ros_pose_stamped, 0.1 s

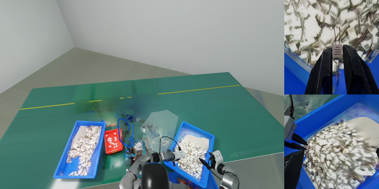R 205 -365 217, 72 37 -59, 39 -91 -9, 82. L 234 -233 56, 12 -66 -75, -99 -15 -3, 9. Camera -49 69 1094, 67 -1 -74, 1 -100 2
right_pose: {position: {x: 0.2048, y: -0.3655, z: 0.2169}, orientation: {x: -0.878, y: -0.161, z: -0.432, w: 0.130}}
right_gripper: {position: 0.0822}
left_pose: {position: {x: 0.2338, y: -0.2326, z: 0.0564}, orientation: {x: 0.704, y: -0.614, z: 0.279, w: 0.223}}
left_gripper: {position: 0.0092}

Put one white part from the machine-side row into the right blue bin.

right_pose: {position: {x: 0.2048, y: -0.3654, z: 0.2168}, orientation: {x: -0.878, y: -0.161, z: -0.433, w: 0.130}}
left_pose: {position: {x: 0.2363, y: -0.2393, z: 0.0597}, orientation: {x: 0.693, y: -0.625, z: 0.282, w: 0.221}}
left_gripper: {position: 0.0000}
